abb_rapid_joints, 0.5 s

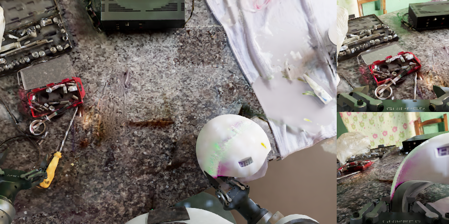R joints -130 61 26 111 23 28 -22, 192 -133 62, 79 57 -22, 52 -82 -24, 22. L joints 129 -71 -75 -136 -27 31 32, 295 343 165, 77 -22 -60, -27 -96 0, 102. Camera 95 -2 1256, 23 -3 -97, -12 -99 0
T_ROB_R: MoveAbsJ [-129.9,60.9,26.0,110.7,22.5,28.0,-22.4], vmax, fine, tool0;
T_ROB_R: g_MoveTo 22.3;
T_ROB_L: MoveAbsJ [129.2,-71.5,-74.6,-135.9,-27.1,31.1,31.9], vmax, fine, tool0;
T_ROB_L: g_MoveTo 101.8;

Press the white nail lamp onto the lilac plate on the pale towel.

T_ROB_R: MoveAbsJ [-131.3,62.2,26.6,108.8,24.2,30.3,-24.8], vmax, fine, tool0;
T_ROB_R: g_MoveTo 0.0;
